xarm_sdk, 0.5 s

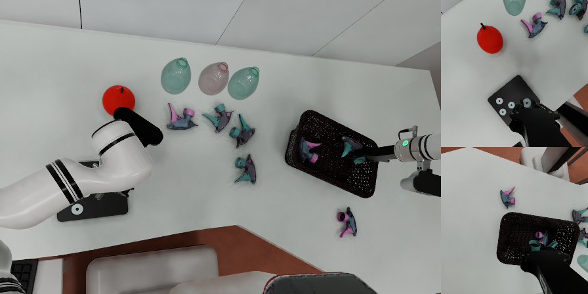R 316 -484 153, 13 1 -99, 23 97 4, 31. L 275 181 80, 0 0 -100, -58 -81 0, 25. Camera 158 207 861, 24 -35 -91, -10 -94 34
right.set_servo_cartesian([315.7, -483.9, 153.3, 177.6, 7.4, 166.2])
right.set_gripper_position(429)
left.set_servo_cartesian([275.5, 181.1, 80.0, -179.8, 0.2, -35.5])
left.set_gripper_position(338)

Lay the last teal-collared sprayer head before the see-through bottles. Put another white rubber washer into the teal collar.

right.set_servo_cartesian([322.5, -355.6, 159.2, 161.6, 0.3, 119.5])
right.set_gripper_position(0)
left.set_servo_cartesian([288.1, 137.8, 136.7, -179.7, 0.2, -40.8])
left.set_gripper_position(295)
